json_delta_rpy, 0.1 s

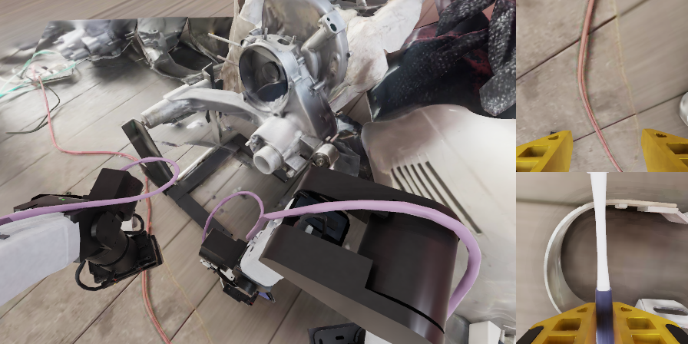R 147 -22 60, 3 7 -100, 80 -60 -1, 10. L 183 188 173, 0 0 -100, 32 -95 0, 47. Camera 50 -2 726, 51 -11 -86, -12 -99 6

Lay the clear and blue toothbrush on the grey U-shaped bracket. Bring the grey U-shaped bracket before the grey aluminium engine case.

{"right": {"position": {"x": 0.4, "y": -0.1, "z": 0.3}, "grip": 0.02}, "left": {"grip": 0.50}}
